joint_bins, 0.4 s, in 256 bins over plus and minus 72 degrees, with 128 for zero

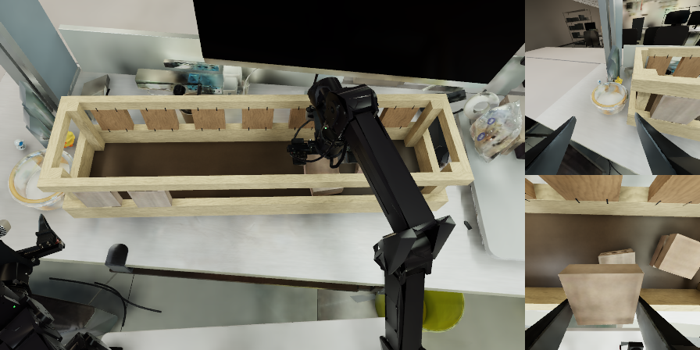R joints 20 125 130 -87 2 16, 420 -154 157, 11 2 -99, 8 -100 -1, 77. L joints 54 36 18 3 34 8, 238 461 186, 92 31 -25, 32 -95 -1, 86. Camera 0 -2 892, 46 -2 -89, 1 -100 3

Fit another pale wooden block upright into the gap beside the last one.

148 110 123 140 146 144 104 128 128 128 128 128 128 255
